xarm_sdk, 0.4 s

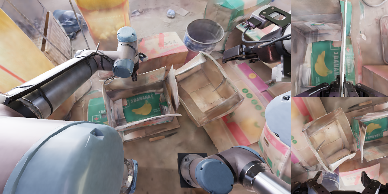R 374 -305 616, 48 2 -88, 0 100 2, 88. L 492 87 320, 0 0 -100, 98 21 0, 6. Camera 75 0 941, 43 2 -90, 2 -100 -2
right.set_servo_cartesian([373.8, -305.3, 615.8, 178.5, 28.6, 179.0])
right.set_gripper_position(850)
left.set_servo_cartesian([492.4, 87.4, 319.7, 180.0, 0.1, 101.8])
left.set_gripper_position(55)

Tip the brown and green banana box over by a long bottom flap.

left.set_servo_cartesian([483.9, 85.9, 359.6, 179.9, 0.1, 101.8])
left.set_gripper_position(1)
